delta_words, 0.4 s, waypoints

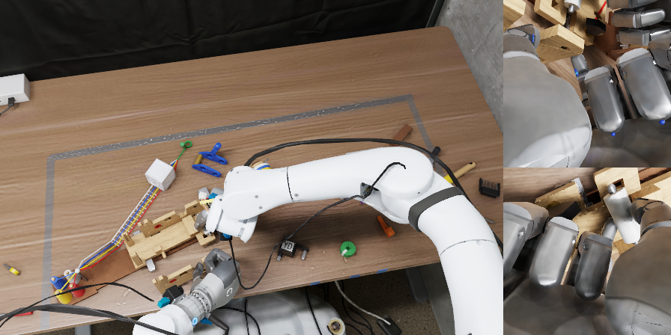R -116 1071 409, -35 88 -33, -49 -47 -74, 18, tips -59 -150 230, -57 -176 231, -30 -145 134, -9 -147 131, 10 -154 122. L -95 1054 315, -37 50 79, 90 -3 44, 37, tips -63 145 225, -63 194 226, -30 153 127, -9 155 123, 10 161 115. Camera 1131, 0 88 47, 100 0 0

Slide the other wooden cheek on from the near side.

R right 2 up 15 away 3 tipnear 10 cw 6 close 18i500500500 L right 0 tipaway 0 close 37i500500500r500500500
